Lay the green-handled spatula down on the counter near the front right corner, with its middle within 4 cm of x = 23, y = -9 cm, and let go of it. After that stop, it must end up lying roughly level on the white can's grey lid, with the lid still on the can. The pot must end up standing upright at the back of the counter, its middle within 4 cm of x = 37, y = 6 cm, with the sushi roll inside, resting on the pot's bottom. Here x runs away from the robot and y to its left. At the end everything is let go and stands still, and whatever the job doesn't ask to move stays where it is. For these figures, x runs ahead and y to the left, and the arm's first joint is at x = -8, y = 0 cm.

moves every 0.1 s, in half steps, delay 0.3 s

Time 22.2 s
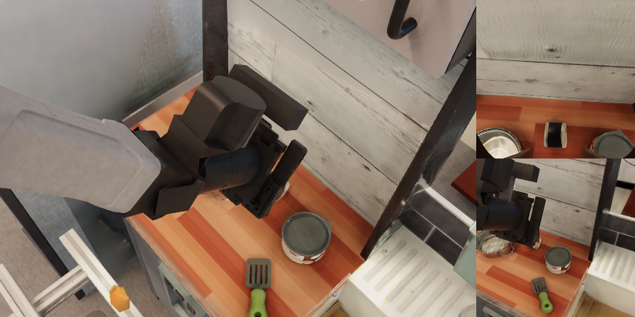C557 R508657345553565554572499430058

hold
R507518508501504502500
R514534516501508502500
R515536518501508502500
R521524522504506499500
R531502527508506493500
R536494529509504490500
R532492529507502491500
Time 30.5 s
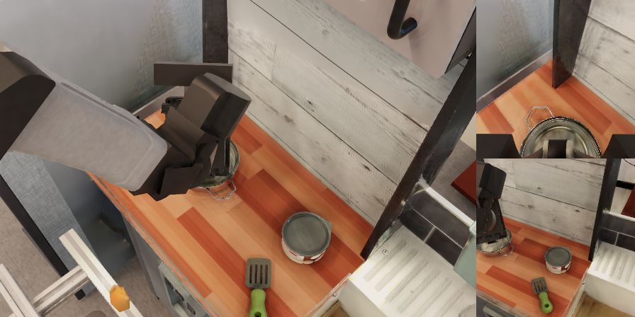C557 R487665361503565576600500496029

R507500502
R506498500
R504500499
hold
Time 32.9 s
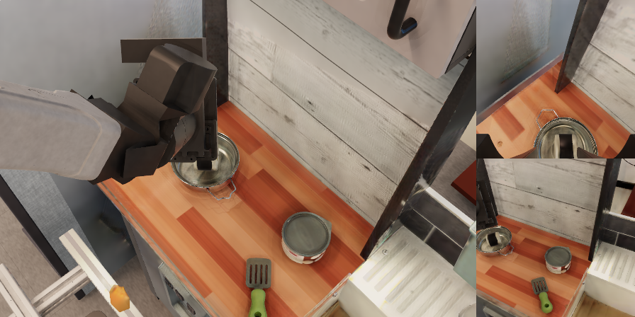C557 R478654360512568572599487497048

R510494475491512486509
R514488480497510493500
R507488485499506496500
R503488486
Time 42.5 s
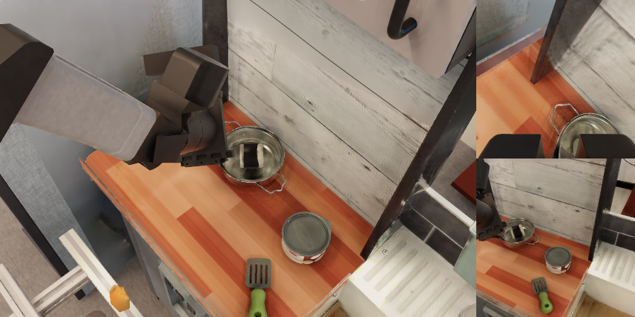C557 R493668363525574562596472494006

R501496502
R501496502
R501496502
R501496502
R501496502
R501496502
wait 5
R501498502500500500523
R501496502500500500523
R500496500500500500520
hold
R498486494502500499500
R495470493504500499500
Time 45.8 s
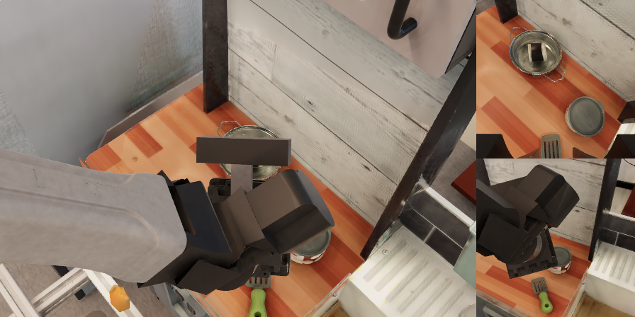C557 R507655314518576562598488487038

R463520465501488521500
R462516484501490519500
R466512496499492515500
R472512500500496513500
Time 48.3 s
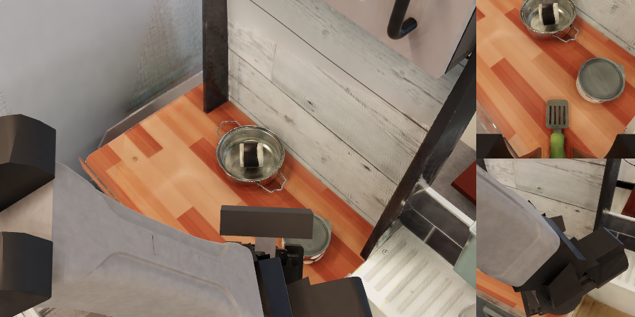C557 R506667307501577564600501497038

R500518506
R501512504
R503508501
R501508502
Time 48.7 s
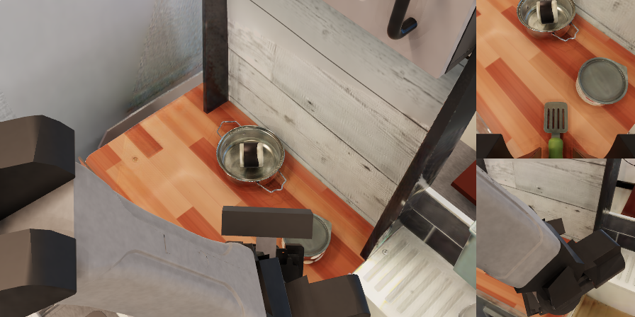C557 R506669308501577564600501497038

R500510500
R500508500
R500508500
R502506499
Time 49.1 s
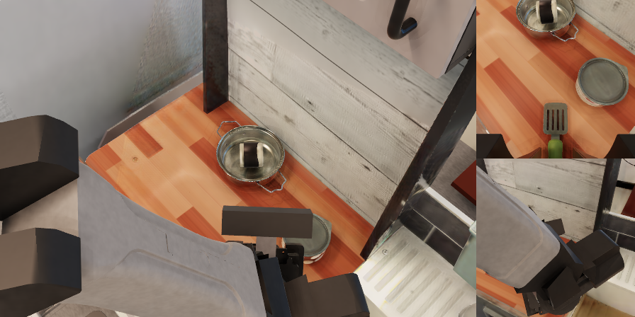C557 R506670309502576564600500497038

R501504497
R500504496
R499502496
hold
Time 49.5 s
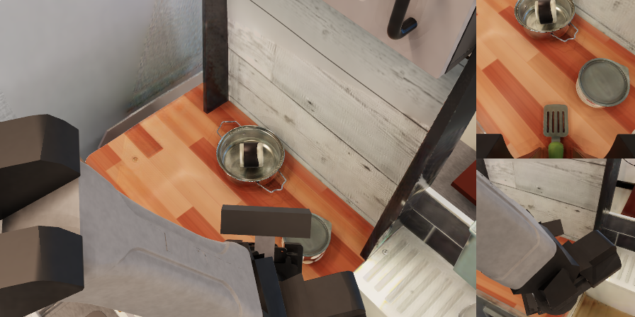C557 R507670309503576564600500495038

hold
hold
hold
R500500500500498500469
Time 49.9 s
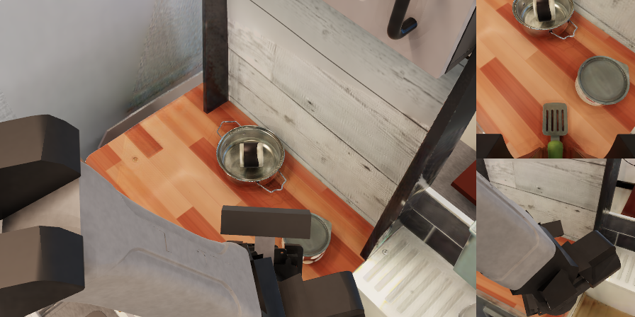C557 R506671309503577564600500495038

R500500500500498500469
R502500499499498498481
R502500499499498498491
R502500499500498500491
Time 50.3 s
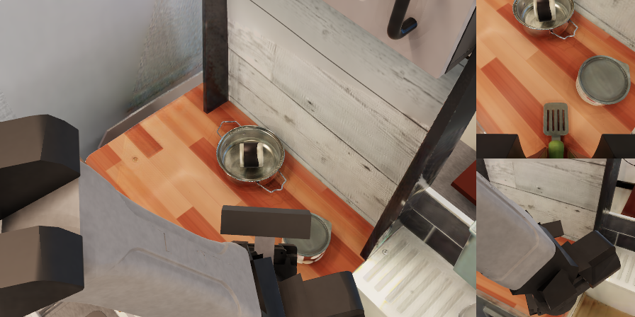C557 R506671309503577564600500495016

R502500499500500500491
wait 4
R507484502500498496490
R513470501502498493490
R514452503502500493490
R514434503502500493490
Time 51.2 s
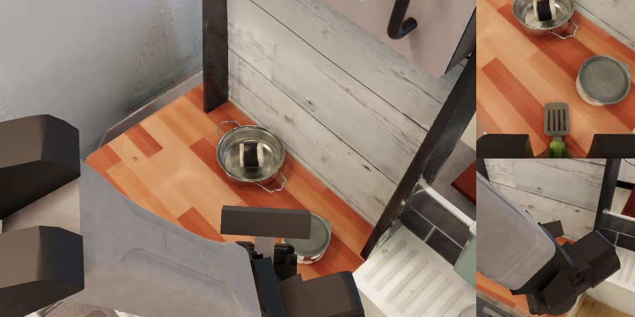C557 R506671309503577564600500495016

R514422503502500493490
R510418503502500493490
R505428509503512497490
R498440511503522501490
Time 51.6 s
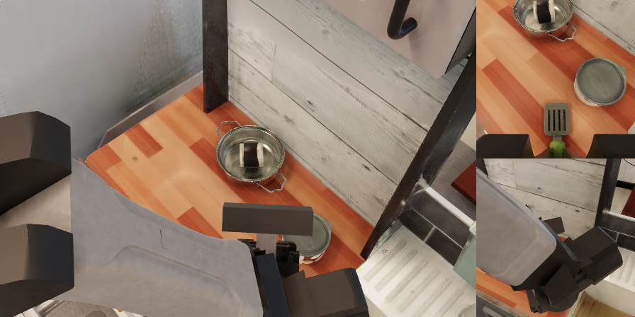C557 R507667309504577563600499495016

R500454522502544506490
R502462529502564506490
R511472534504580505490
R525476538505590502490
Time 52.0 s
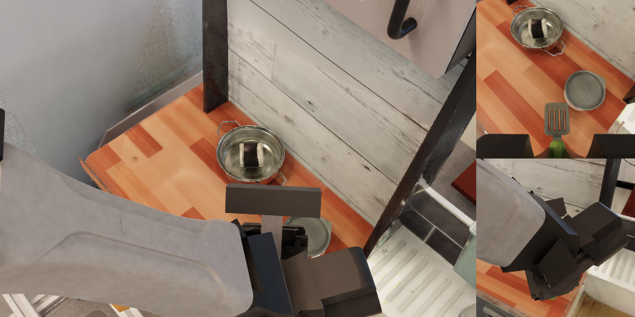C557 R509659310509577563599497489016

R542474538507596495490
R551470539510600492490
R550466537511602489490
R550464537511602489490
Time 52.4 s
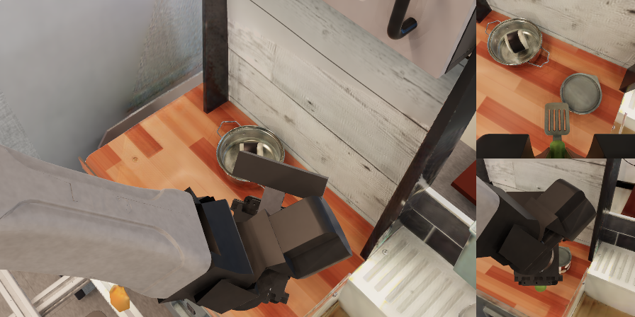C557 R508660317528581552588501452016

R546466532511598489490
R545470528511594489490
R548472525511584489490
R545476524511576489490
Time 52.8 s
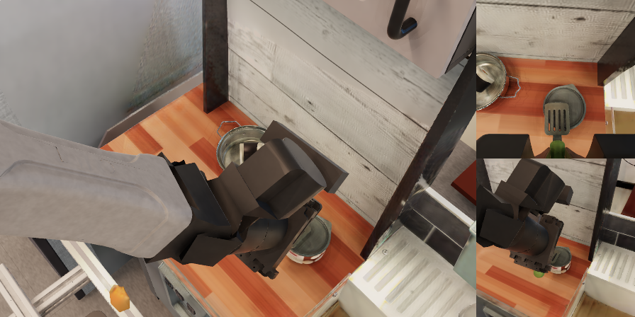C557 R511659323546580538565499424016

R534480517510562492490
R526482512509550495490
R514486503507536497490
R506492498504524500490
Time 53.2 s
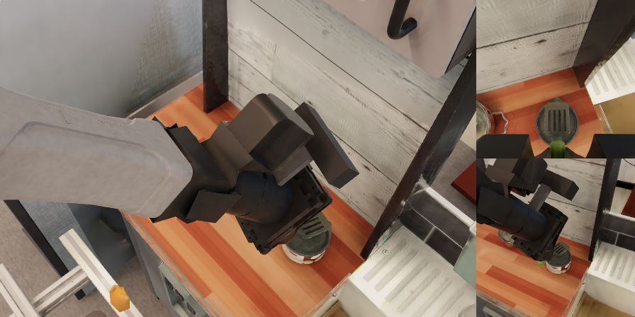C557 R516657327560578521536498407016

R499496496503514503490
R497496499503510503490
R499494503503506503490
R499494503503506503490
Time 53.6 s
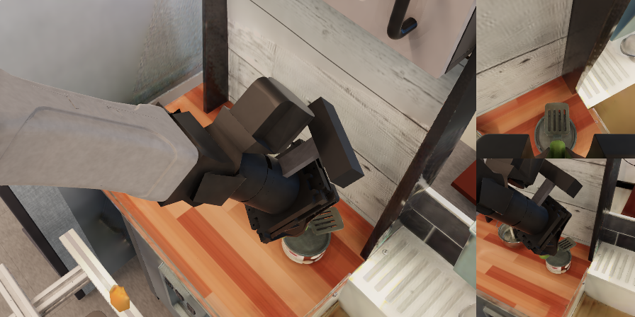C557 R518656327563576514524498403016

R499494503
R499496503
hold
hold
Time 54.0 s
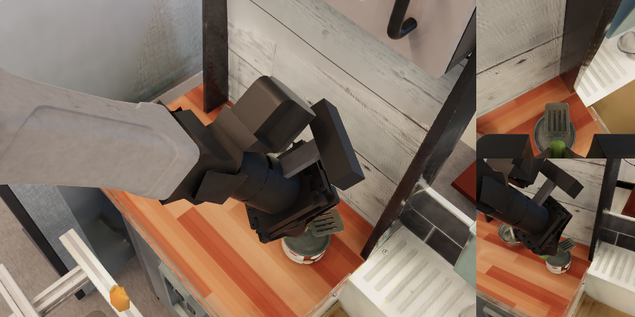C557 R518656327563576514521500402016

hold
hold
R513502506
R523506511
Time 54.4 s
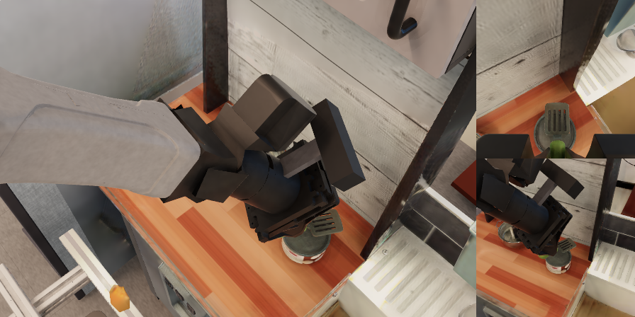C557 R518656327562577513520500402016

R527510509
R518518504
R511520500
R511520502
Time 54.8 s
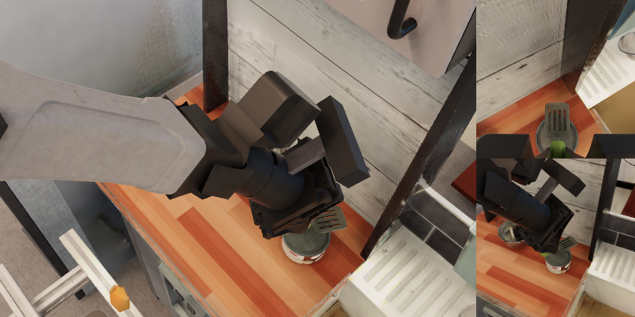C557 R520656329563577513520500402016

R514518503
R515516505502498495490
R517514506504498494490
R517510506504498494490
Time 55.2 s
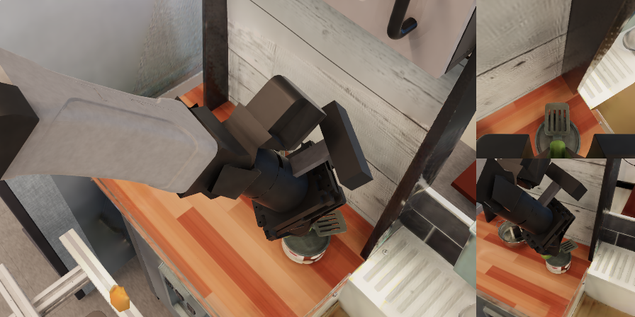C557 R520660329561579512520499402016

R515506505504498494490
R514504503504498494490
R514500503504498494490
R512500504504498494490
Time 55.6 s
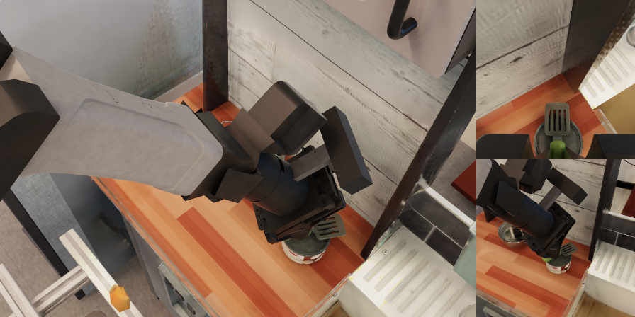C557 R520662329560579511520499402016

R511502502504498494490
R511502502504498494490
R509504501503498497490
R503506497
